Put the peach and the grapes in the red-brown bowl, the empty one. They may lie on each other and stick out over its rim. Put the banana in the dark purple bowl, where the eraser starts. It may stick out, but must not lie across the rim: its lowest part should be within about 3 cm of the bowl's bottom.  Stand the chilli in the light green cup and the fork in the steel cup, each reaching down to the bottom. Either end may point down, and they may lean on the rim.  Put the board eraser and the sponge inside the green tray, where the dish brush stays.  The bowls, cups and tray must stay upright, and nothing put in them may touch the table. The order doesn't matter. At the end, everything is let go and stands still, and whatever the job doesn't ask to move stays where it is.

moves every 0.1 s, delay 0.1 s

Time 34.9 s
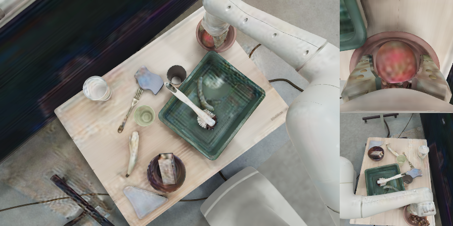C585 R540709345500600500565500424077e583614265

hold
R500495500
R500490500
R500486500500499500500
R501485500
R501484499500498500500
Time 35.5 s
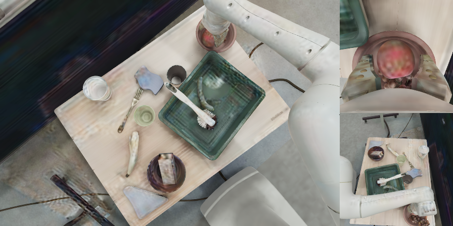C585 R539704344500600500565500424077e583612265

R501485500
R501485499499497500500
R501485498499496500500
R500484498500497501500e499485497
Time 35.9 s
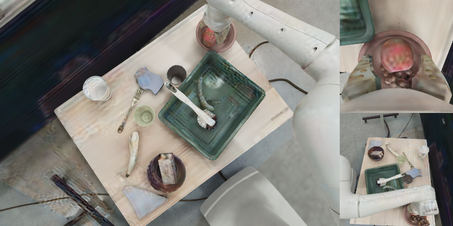C585 R539698344500600499569500428077e584608264

R499484497500497501500e499484497
R500484498500496500500
R499485497499496500500
R499485496499496500500
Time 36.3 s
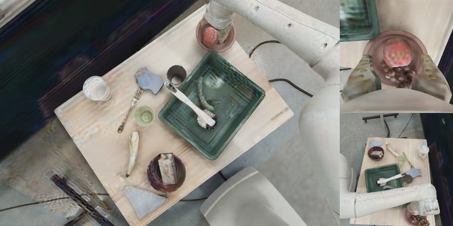C585 R539693342498600498573500431077e584604263

R498488498
R498489496500497500466
R498489492499496500466
R498487491499496501479e500481494
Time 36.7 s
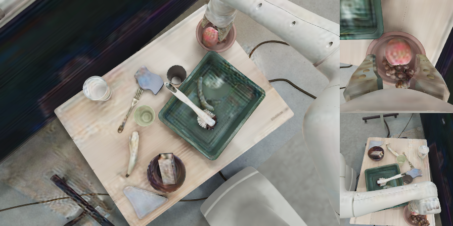C585 R539688341498600497576500435047e585600262

R499486492500497501500e500480494
R499486494500497500500
R497486493500496500500
R497487491499496500500
